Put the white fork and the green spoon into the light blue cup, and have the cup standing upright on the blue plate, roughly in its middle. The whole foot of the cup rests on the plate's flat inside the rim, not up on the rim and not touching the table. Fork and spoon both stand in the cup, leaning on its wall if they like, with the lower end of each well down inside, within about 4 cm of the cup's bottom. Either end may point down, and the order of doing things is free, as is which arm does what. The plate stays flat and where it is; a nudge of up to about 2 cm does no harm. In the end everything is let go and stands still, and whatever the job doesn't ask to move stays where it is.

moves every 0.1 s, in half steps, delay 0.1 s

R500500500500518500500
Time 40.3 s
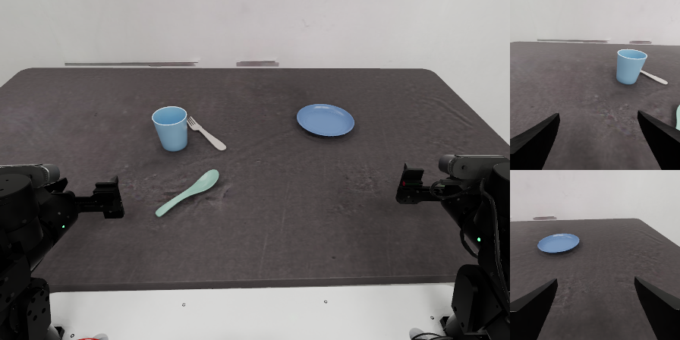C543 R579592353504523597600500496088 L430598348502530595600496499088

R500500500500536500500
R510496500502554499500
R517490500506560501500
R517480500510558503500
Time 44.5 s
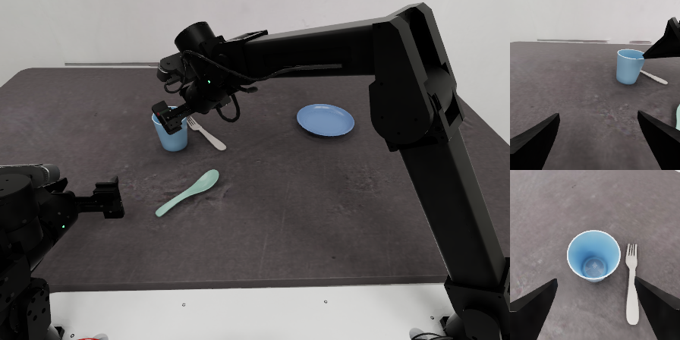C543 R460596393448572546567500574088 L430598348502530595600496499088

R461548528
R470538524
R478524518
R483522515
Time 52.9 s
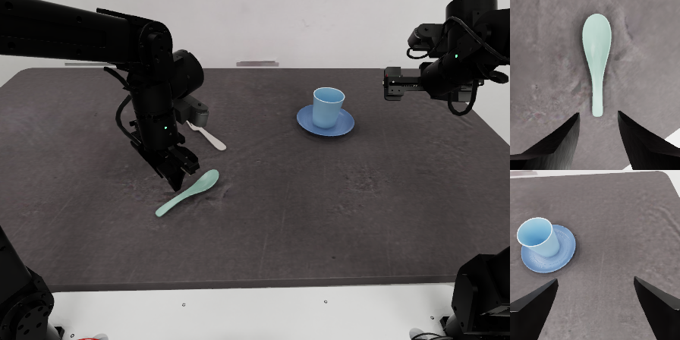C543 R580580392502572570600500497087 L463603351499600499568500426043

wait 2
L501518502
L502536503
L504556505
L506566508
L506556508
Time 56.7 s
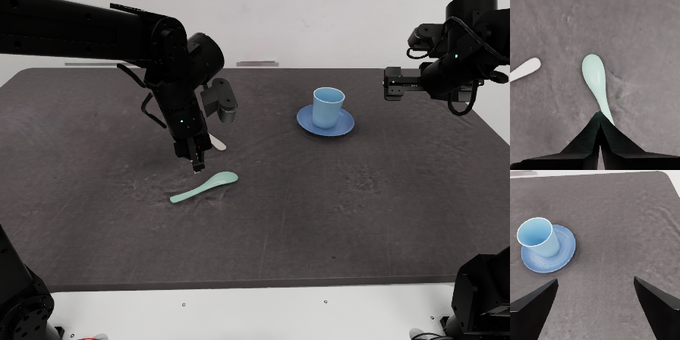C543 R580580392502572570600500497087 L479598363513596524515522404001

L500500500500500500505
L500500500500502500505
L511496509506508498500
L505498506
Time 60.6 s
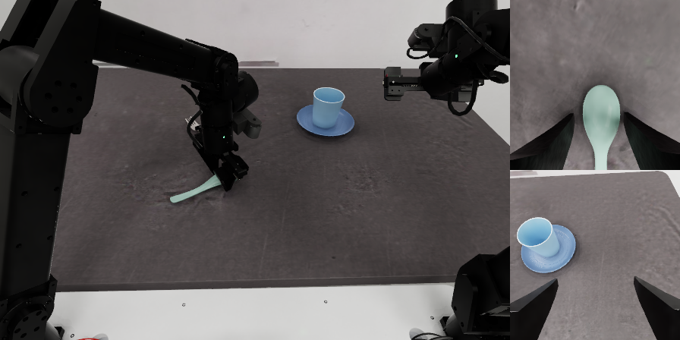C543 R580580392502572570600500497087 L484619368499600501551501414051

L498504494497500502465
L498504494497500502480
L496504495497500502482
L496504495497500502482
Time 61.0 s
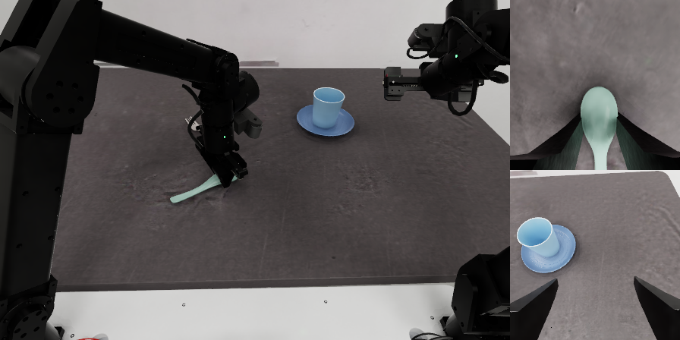C543 R580580392502572570600500497087 L484619368499600500551501414035

L495504494497500502482
L496502495
L498500497
hold
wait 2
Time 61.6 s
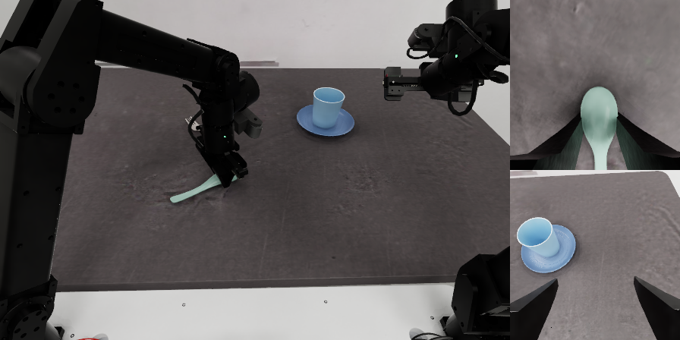C543 R580580392502572570600500497087 L484619368499600500551500414035

hold
L499474498
L499448498
L511410509517496485490
L523380518533492471490
L558384549547490456490
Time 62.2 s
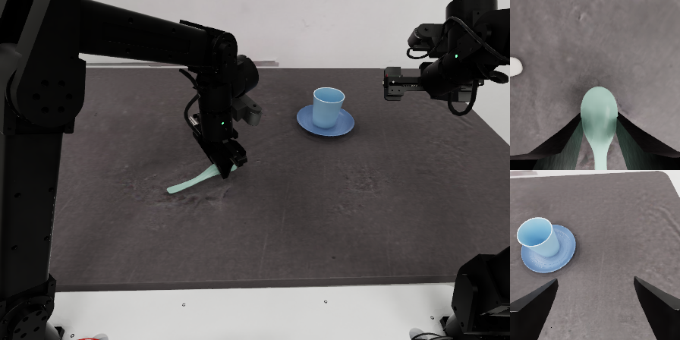C543 R580580392502572570600500497087 L485604368505600507553503415035

L586408574552488450490
L598424584555488443490
L601416588559490438490
L599406589562490433490
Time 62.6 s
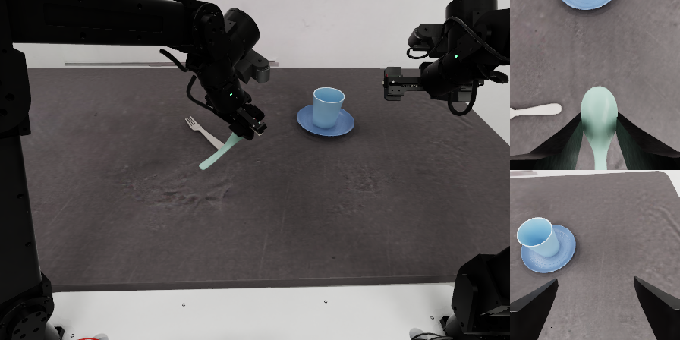C543 R580580392502572570600500497087 L501591381534586539561511421035

L595400587563492430490
L594396585562494428490
L593390584560496427490
L599400586559500428490
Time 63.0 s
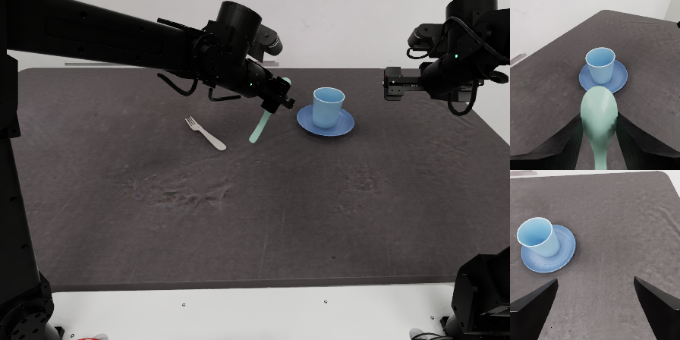C543 R580580392502572570600500497087 L519576397560546565569511428035

L603412588556502430490
L601430588552504435490
L595442584547506439490
L570458563534504455490
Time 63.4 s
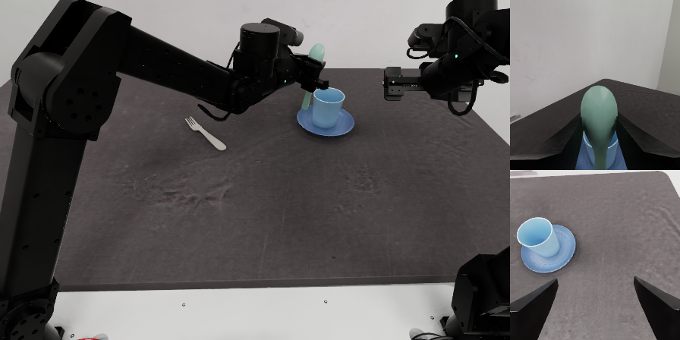C543 R580580392502572570600500497087 L539568414571499570570506429035

L546468543523502471490
L521468519514500482490
L504478505507500490490
L498484501504500495490
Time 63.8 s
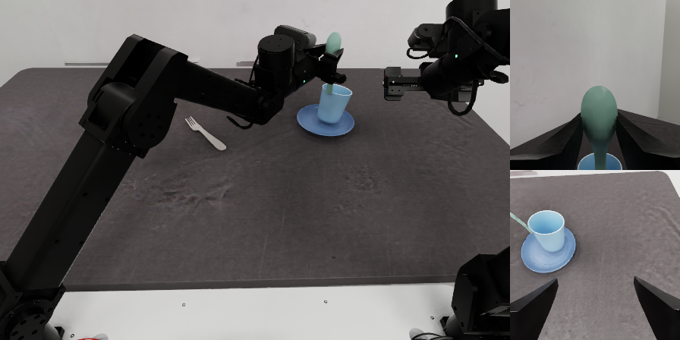C543 R580580392502572570600500497087 L545566420571486569570504428035

L498486501
L498490501
L498492501
L498492501
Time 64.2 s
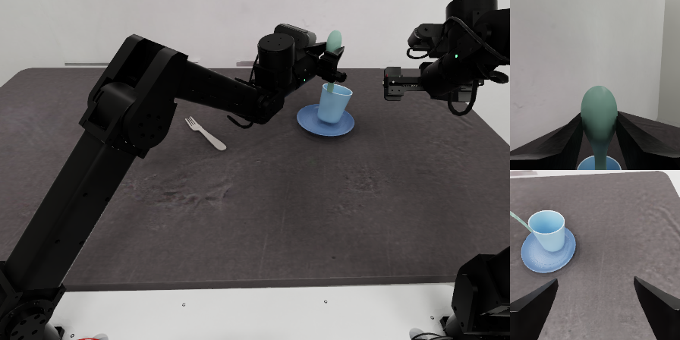C543 R580580392502572570600500497087 L545565420571485568569504428035

L498494501
hold
hold
hold
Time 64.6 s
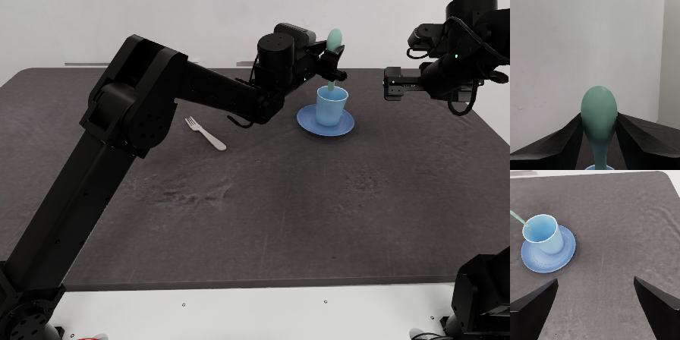C543 R580580392502572570600500497087 L545565420571484568569504428035

L500518503
L501538504
L504562505
L501572504
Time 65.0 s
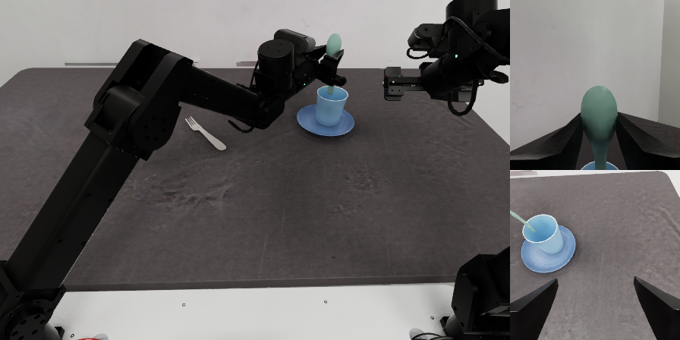C543 R580580392502572570600500497087 L546570420571483568569504428035

L500568503
L498560501
L497542500
L497532500
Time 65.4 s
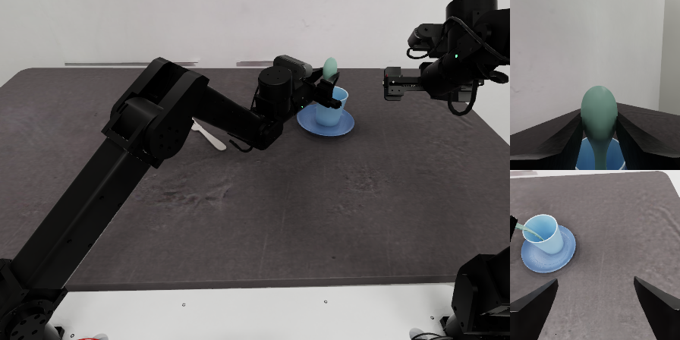C543 R580580392502572570600500497087 L546582420571484568569503428035

L497524500
L498526501
L498520501500500500524
L498510501500500500524
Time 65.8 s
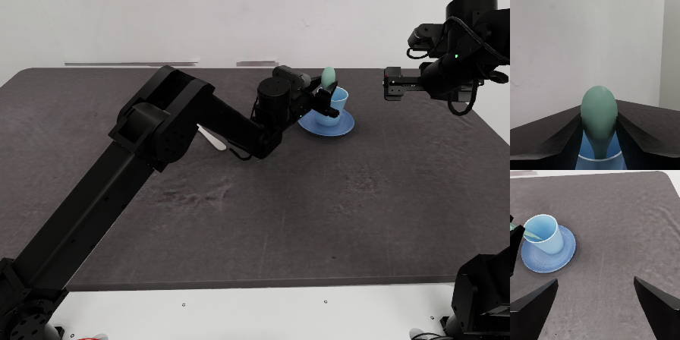C543 R580580392502572570600500497087 L546587420571484568570503428041

L497498500500500500517
hold
hold
hold
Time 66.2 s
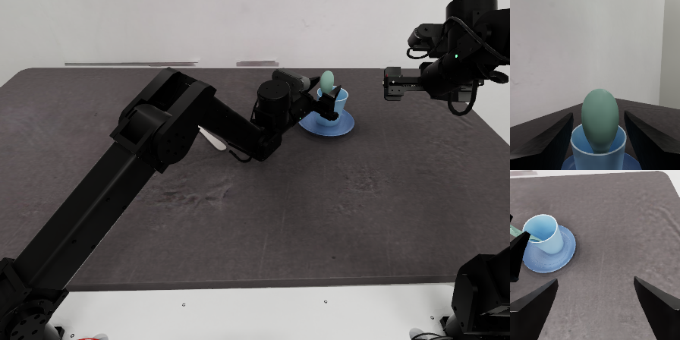C543 R580580392502572570600500497087 L546587420571483568570503428058

hold
hold
hold
hold
hold
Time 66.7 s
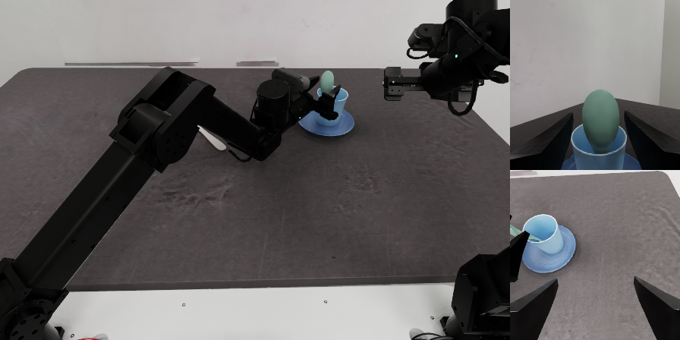C543 R580580392502572570600500497087 L545587420571484568570503428058

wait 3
L484494485
L468486469
L441468446
L424458426
R475506503500494500494 L413456415506500495500
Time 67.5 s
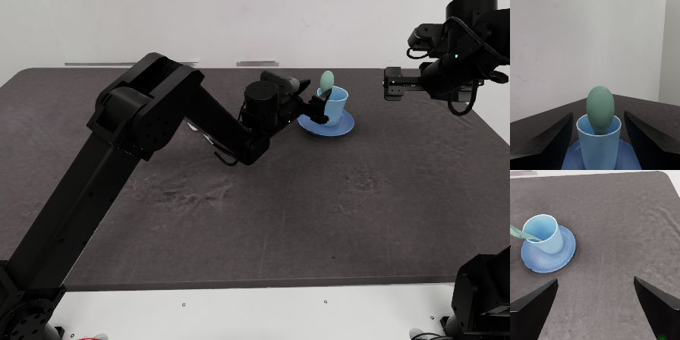C543 R580580392502572570600500497087 L535584410571486569570503429058

R451510504498488501494 L411458411505498496500
R411522507497478500490 L410464410
R388528509497470500493 L410466410
R371532509497466500490 L409470408505498496500
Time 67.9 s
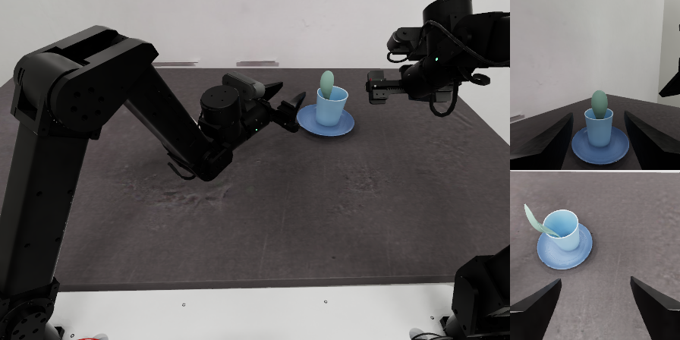C543 R564583394492573568599500512075 L517578393570485570571503430058

R369532511497468500493 L409470408
R367528510497468500490 L409468408
R368526512498470501493 L408468411
R369526513497472500489 L415472413503500498500
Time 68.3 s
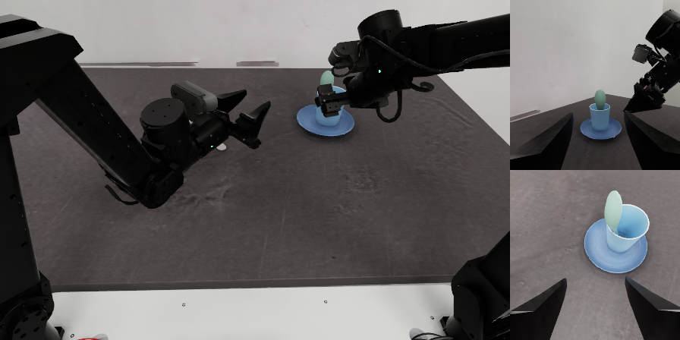C543 R538590395477575562594500535063 L498573375569484571572503431058

R369528513497474500492 L419476415
R368528512499476498490 L439482436
R368530512499476498493 L458490456
R368532512496478498490 L482500478
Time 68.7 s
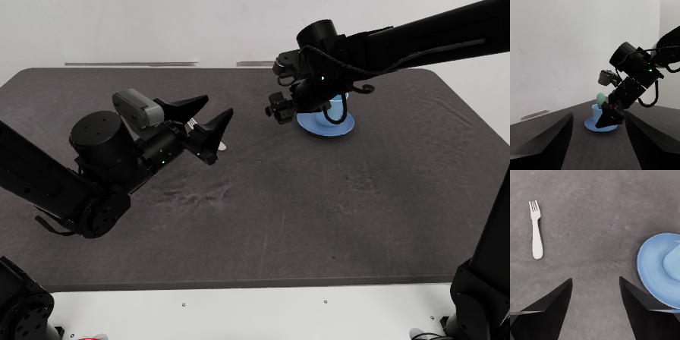C543 R511596397466576555586501552050 L485569362568482571573503431058

R369532511496480498493 L496500491
R376534506496482498495
R381536507498484497500
R412530505498490497500
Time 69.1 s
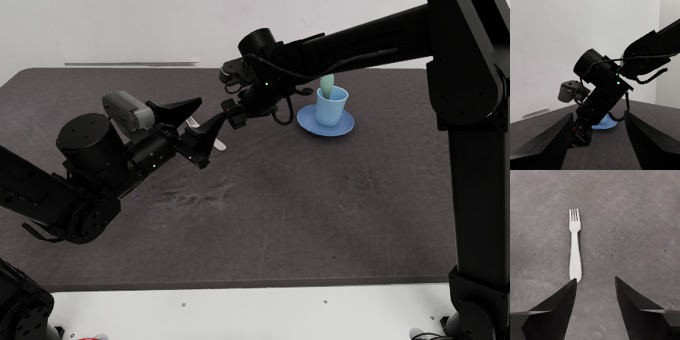C543 R486601399459577549577501563042 L484569361568483571572503431058

R440524502498494497500
R472512503
R495508504
R503508500
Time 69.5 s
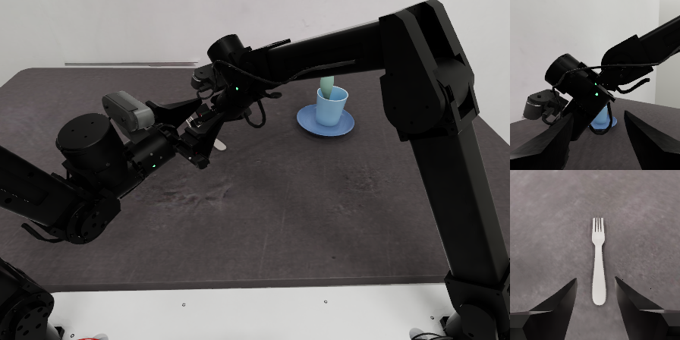C543 R478603399457577547575501566042 L484569361568482571572503431058

R501508502
R502508503
R501508502
R503506500
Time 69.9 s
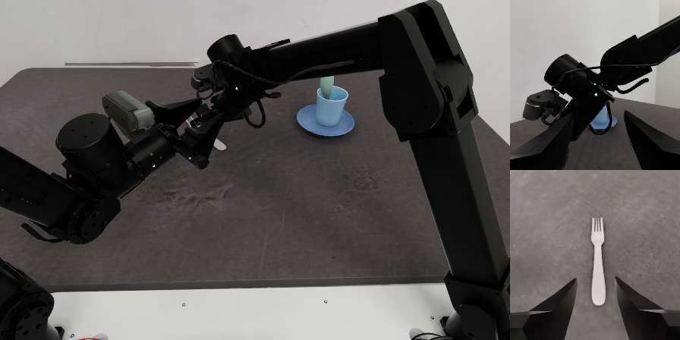C543 R478604399458578547575501566042 L484569361569482571572503431058

hold
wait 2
R494516509
R487530517
R483548525
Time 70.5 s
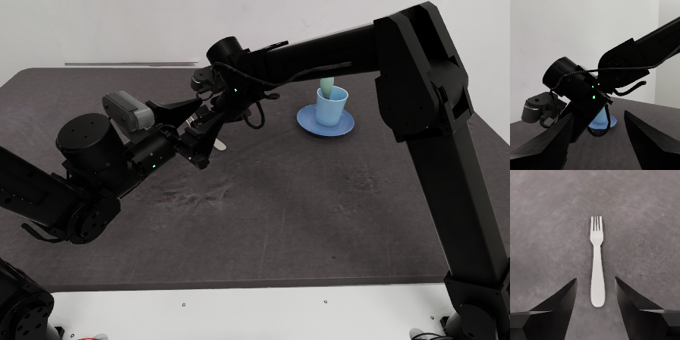C543 R477607400459578547576500565042 L484569361569482571572503431058

R480552527
R485542521
R491532514
R493520510501500502493
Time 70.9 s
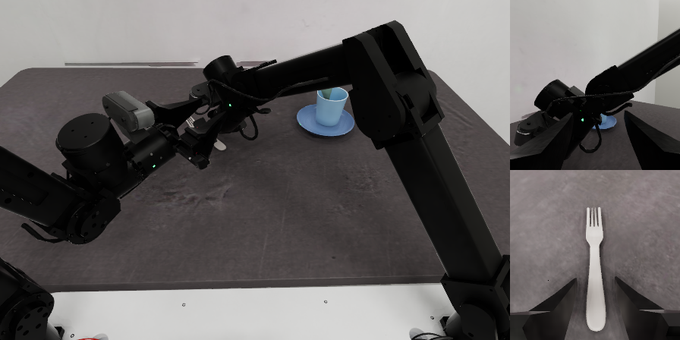C543 R475616404459579547576500565042 L484569361569482571572503431058

R493516507501502502493
R495510504501500502467
R500508500500500500470
R502508499499500498483
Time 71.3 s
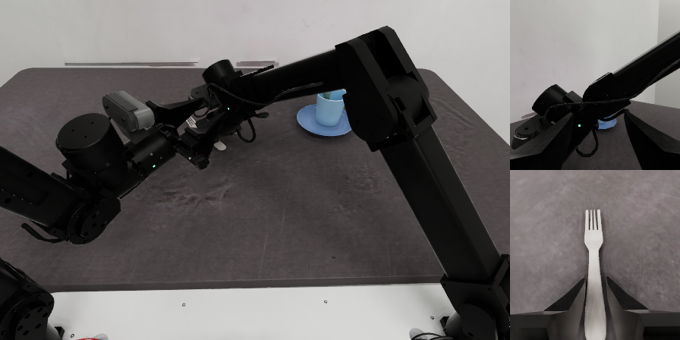C543 R474617405458577548576501565016 L484569361569482571572503431058

R503508498499500498490
R502508496499500498490
R502508496499500498490
R503500498
R503492498
R503494498
R503496498
R503496498
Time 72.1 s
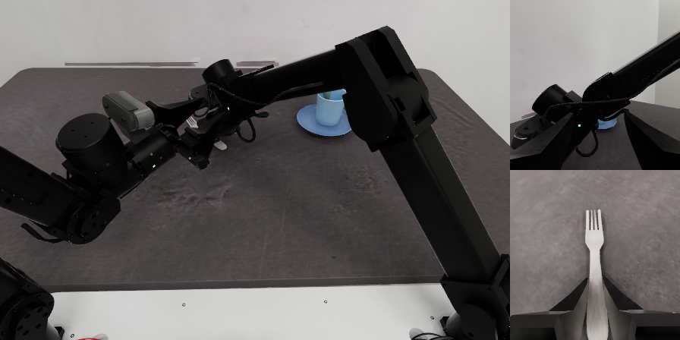C543 R474617405459577548576501565016 L484569361569482571572503431058

R503496498
R500496497
R502496499
R500496500
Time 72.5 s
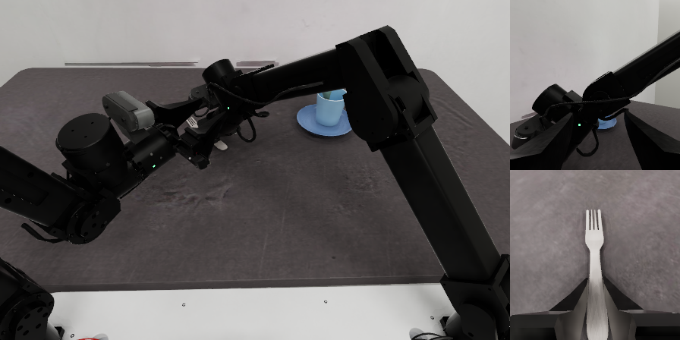C543 R474617405459578547576500565016 L484569361569482571572503431058

hold
hold
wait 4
R500474500
R501450502
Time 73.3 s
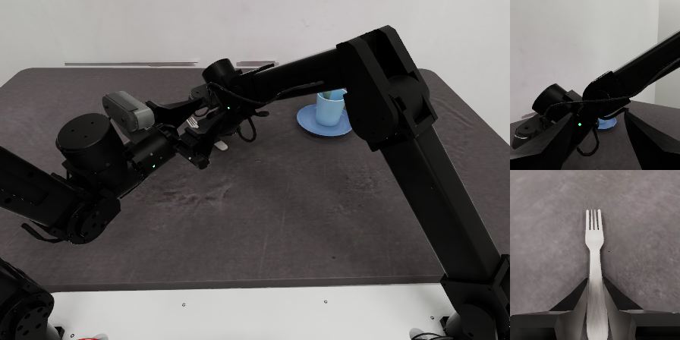C543 R474616405460579547576500565016 L484569361569482571572503431058

R524418510493512510490
R546404516486524515490
R582412525478538524490
R600428526473546527490
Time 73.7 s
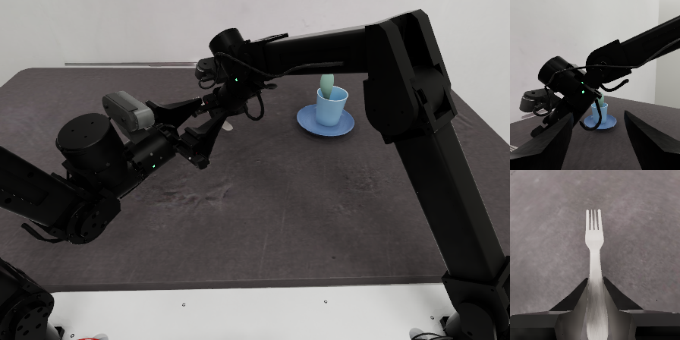C543 R482599408460578548584510553016 L484569361569482571572503431058

R605434525467552533490
R600432522463554537490
R585428518463556541490
R576426516463556544490
